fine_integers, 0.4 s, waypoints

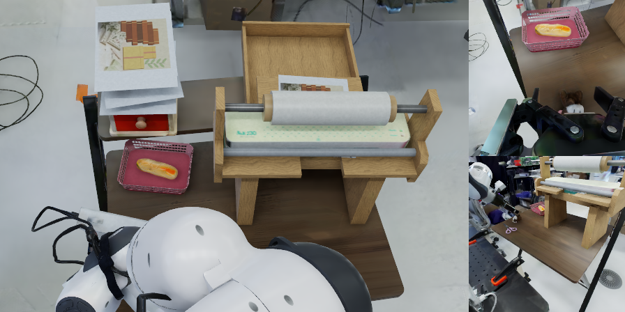R 592 318 67, 69 -13 -71, -21 -98 -2, 88. Camera 136 190 1093, 54 -7 -84, -4 -100 6
59175,31812,6725,28325,-3084,11695,8752

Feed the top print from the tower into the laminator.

59499,30785,16054,27220,-8641,15434,3417
